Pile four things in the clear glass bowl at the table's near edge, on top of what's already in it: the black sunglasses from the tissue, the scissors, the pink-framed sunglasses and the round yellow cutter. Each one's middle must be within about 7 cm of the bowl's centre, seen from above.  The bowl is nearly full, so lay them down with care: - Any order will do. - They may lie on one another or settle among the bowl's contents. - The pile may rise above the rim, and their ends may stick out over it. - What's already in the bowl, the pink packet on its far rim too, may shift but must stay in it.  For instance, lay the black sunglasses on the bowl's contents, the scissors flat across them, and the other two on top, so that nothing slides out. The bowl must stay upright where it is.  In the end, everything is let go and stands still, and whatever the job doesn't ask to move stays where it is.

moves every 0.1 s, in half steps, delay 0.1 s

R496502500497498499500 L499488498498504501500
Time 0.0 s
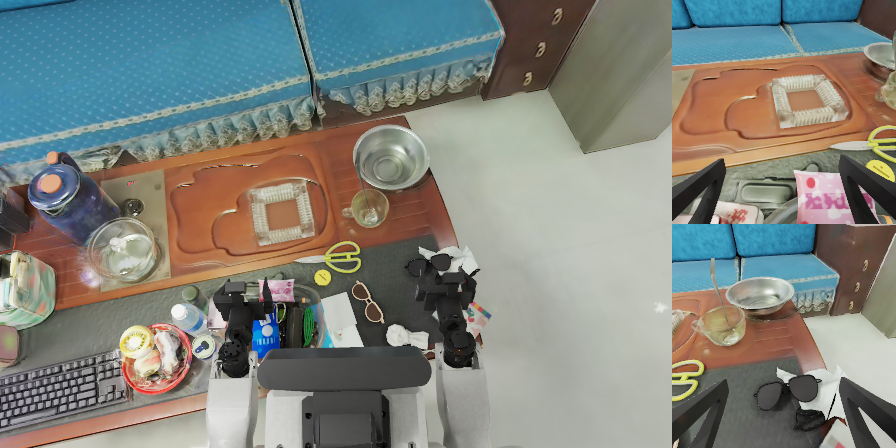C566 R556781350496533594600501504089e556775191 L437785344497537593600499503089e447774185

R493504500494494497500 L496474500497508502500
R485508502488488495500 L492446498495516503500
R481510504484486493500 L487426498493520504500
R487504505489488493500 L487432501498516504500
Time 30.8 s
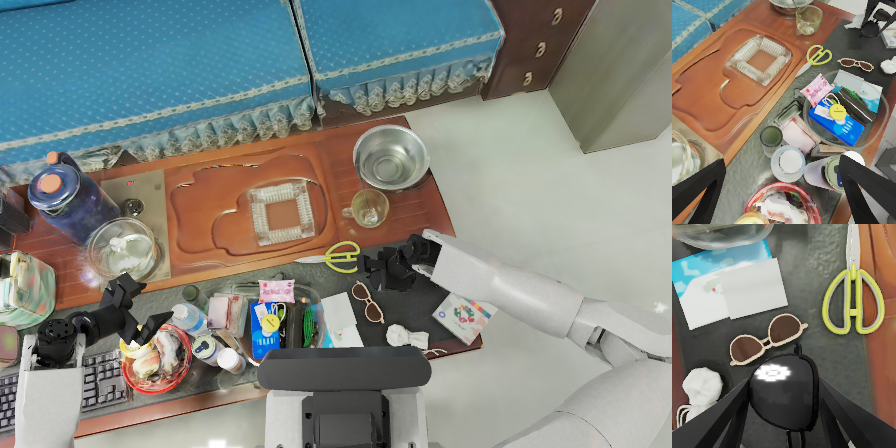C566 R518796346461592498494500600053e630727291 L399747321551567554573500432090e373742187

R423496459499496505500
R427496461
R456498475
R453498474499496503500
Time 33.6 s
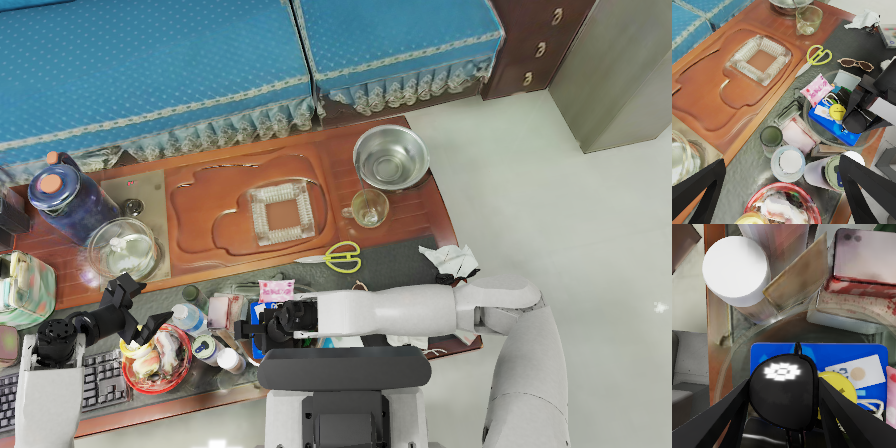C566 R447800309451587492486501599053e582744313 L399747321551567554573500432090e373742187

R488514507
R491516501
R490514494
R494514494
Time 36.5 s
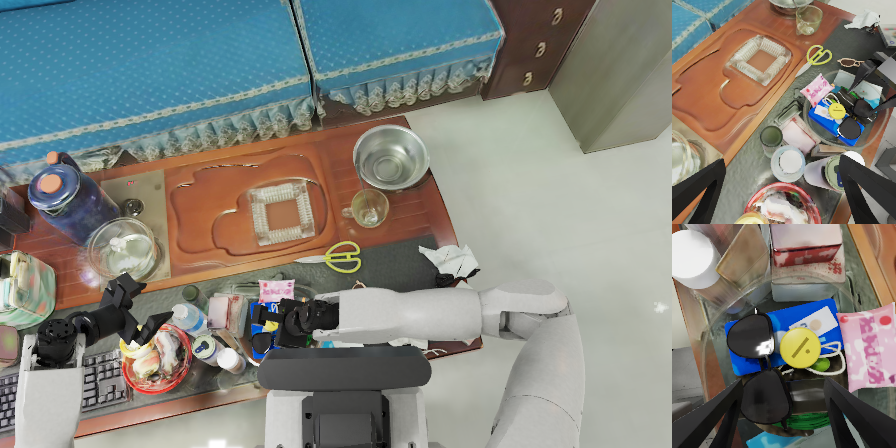C566 R457793316449585509511497599065e593742309 L399747321551567554573500432090e373742187

R569508509497522499506
R569498532504528502506
R561502522499526503500e554484474
R569518509496524500500e555478475
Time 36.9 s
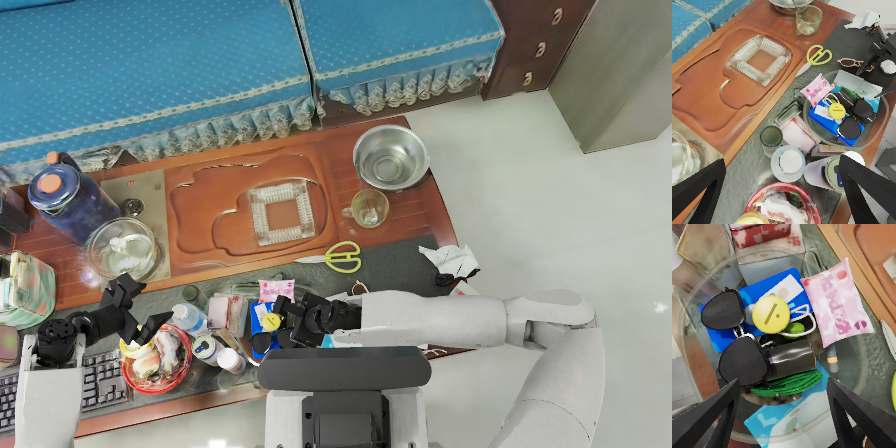C566 R470792320450584519531497595070e605740303 L399747321551567554573500432090e373742187

R571508519500526500500
R561494530504526502500
R564508519498526501500
R571522512497528499500e548486463
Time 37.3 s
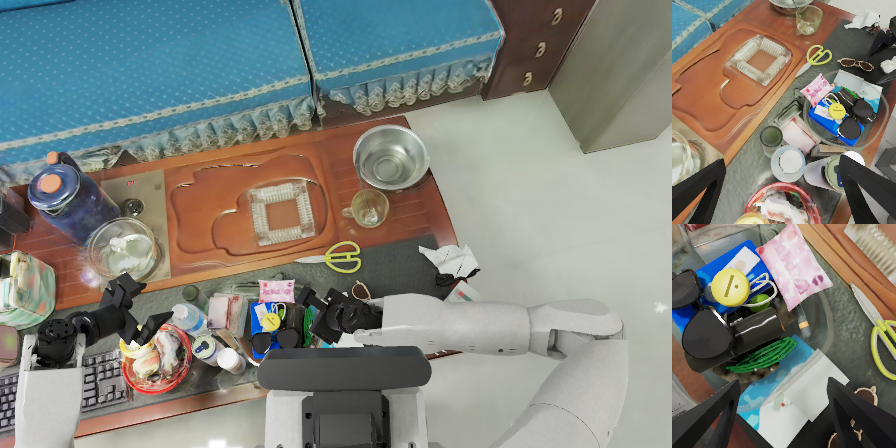C566 R481793324452584527546497589070e614738298 L399747321551567554573500432090e373742187

R561520509498524501500e540486470
R560524516500524500500
R561528522501528502500
R555530512498524501500
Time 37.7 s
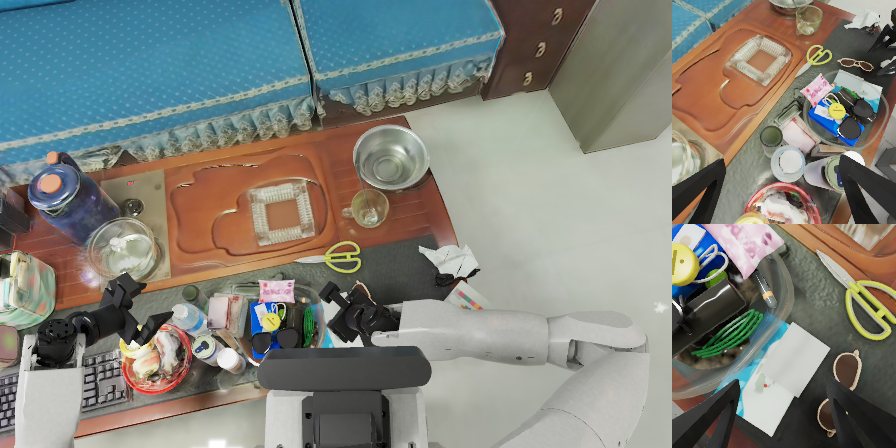C566 R494797328458583536563498578070e623736290 L399747321551567554573500432090e373742187

R555540508498524501500
R557542516500526500500
R552540514498524501500
R533526506497514499500e510512469
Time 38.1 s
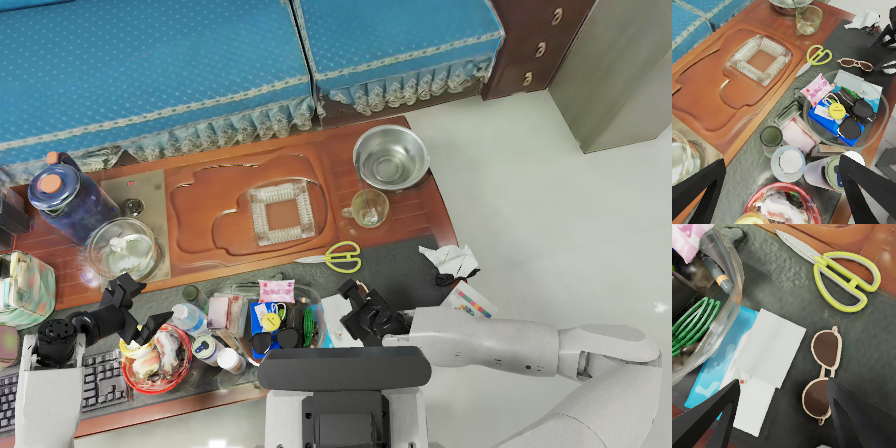C566 R504803331463583542575500566070e627737284 L399747321551567554573500432090e373742187

R526520506500512500500e506514471
R525522504500512500500
R525528499497512499500
R524520505499510498500
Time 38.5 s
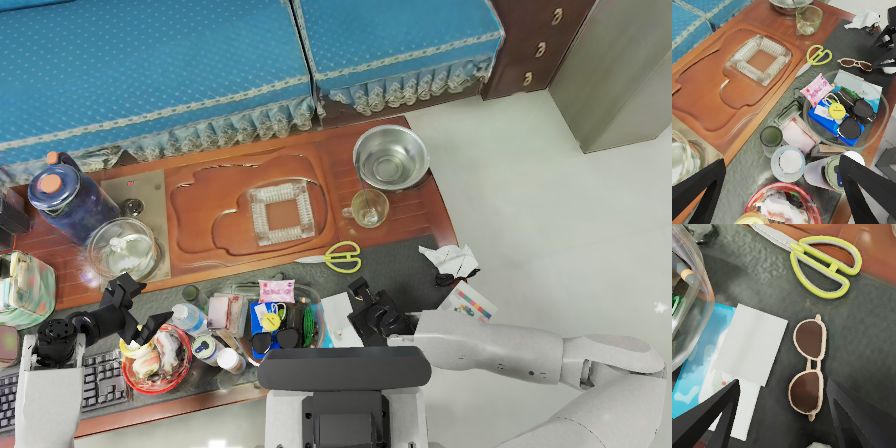C566 R509807332466583545580500559070e629738279 L399747321551567554573500432090e373742187

R518516503500508500500
R514510504500506500500
R515512503500506500500
R516512504500506500500
